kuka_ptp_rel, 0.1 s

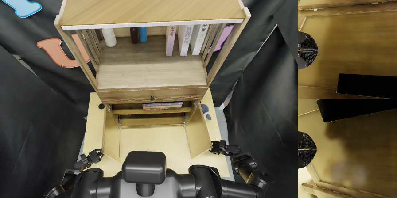R joints 21 -68 27 -69 -48 -48 53, 268 -357 191, 38 83 -42, 91 -42 0, 0. L joints 15 50 -35 -64 49 -61 -51, 262 258 189, 51 -85 -9, -86 -51 0, 0. Camera 24 -26 1427, 44 0 -90, -3 -100 -2

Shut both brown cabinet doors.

R: PTP_REL {A1 2.02, A2 -1.28, A3 0.07, A4 -3.07, A5 1.17, A6 0.26, A7 -4.92}
L: PTP_REL {A1 0.67, A2 0.00, A3 -0.04, A4 -1.72, A5 -2.28, A6 0.58, A7 3.34}
